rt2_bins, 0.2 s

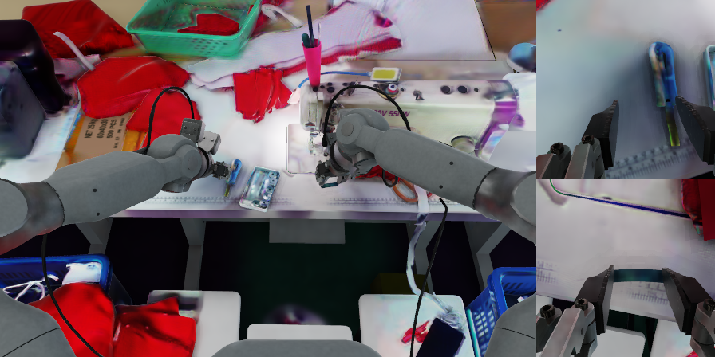R 638 -106 50, 24 8 -97, 18 -98 -4, 42. L 663 171 59, 49 -13 -86, -25 -97 0, 46. Camera 14 12 990, 56 3 -83, 2 -100 -2

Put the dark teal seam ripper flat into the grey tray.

0 127 142 128 128 127 155 175 137 141 128 128 129 132 138
